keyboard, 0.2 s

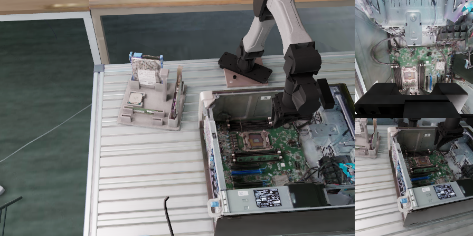R 290 960 696, 11 99 -2, 4 -3 -100, 27. Camera 1119, 0 80 59, 100 0 0

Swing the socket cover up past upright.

> a21 f14 w9 l4 z40
